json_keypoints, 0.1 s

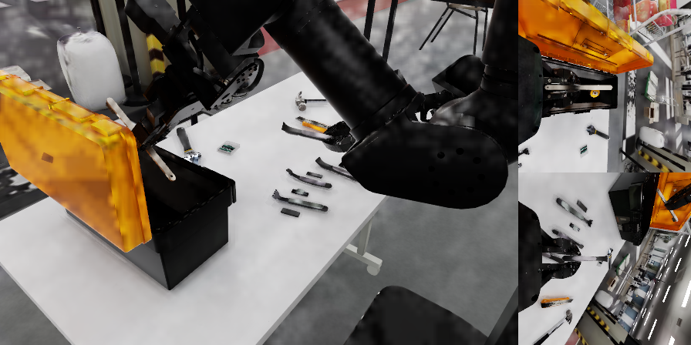R 313 -35 106, 88 20 -43, 37 -85 38, 15. L 453 342 228, 66 9 -74, 8 -100 -6, 12. Camera -36 663 544, 51 -65 -57, -79 -62 0
{"right": {"points": [207.3, -58.6, 157.6, 306.5, -20.3, 99.4, 319.5, -49.7, 112.7]}, "left": {"points": [373.5, 330.9, 317.4, 454.3, 326.3, 227.5, 451.8, 358.1, 229.3]}}

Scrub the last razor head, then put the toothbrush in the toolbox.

{"right": {"points": [196.1, -10.7, 154.9, 289.8, 28.3, 90.1, 298.5, 11.1, 95.5]}, "left": {"points": [373.6, 330.7, 317.5, 453.9, 332.2, 227.7, 452.3, 352.1, 228.9]}}
